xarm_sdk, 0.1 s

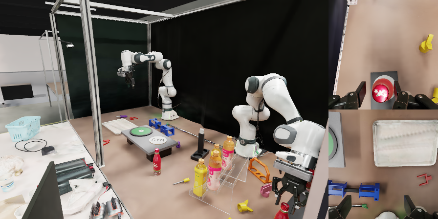R 502 -445 448, -15 -4 -99, 4 -100 3, 87. L 551 1016 180, 42 1 -91, 1 -100 -1, 51. Camera 1284 1222 755, -56 -78 -28, -82 58 0
right.set_servo_cartesian([501.6, -445.4, 448.2, 178.1, 8.8, 2.3])
right.set_gripper_position(848)
left.set_servo_cartesian([550.6, 1016.0, 180.0, -179.5, -25.1, 0.6])
left.set_gripper_position(498)

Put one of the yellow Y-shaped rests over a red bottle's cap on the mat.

right.set_gripper_position(847)
left.set_servo_cartesian([538.4, 1012.7, 204.5, -180.0, -24.8, 1.2])
left.set_gripper_position(499)
